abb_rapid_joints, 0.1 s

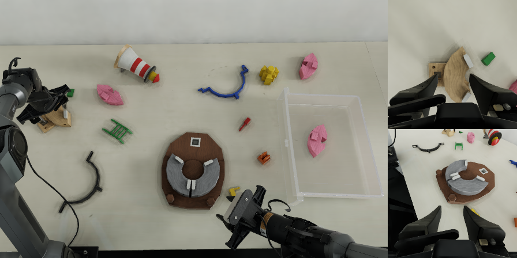R joints 57 70 -5 -6 -16 5, 134 -96 66, 38 59 -71, 84 -54 0, 47. L joints 14 126 -91 7 51 -33, 442 428 30, 12 13 -98, 68 -73 -1, 68. Camera 9 -10 834, 42 -1 -91, -1 -100 0
T_ROB_R: MoveAbsJ [56.6,69.9,-5.3,-6.0,-16.3,4.6], vmax, fine, tool0;
T_ROB_R: g_MoveTo 47.4;
T_ROB_L: MoveAbsJ [14.4,126.5,-91.0,6.7,50.5,-33.0], vmax, fine, tool0;
T_ROB_L: g_MoveTo 68.4;

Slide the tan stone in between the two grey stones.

T_ROB_R: g_MoveTo 46.4;
T_ROB_L: g_MoveTo 65.0;
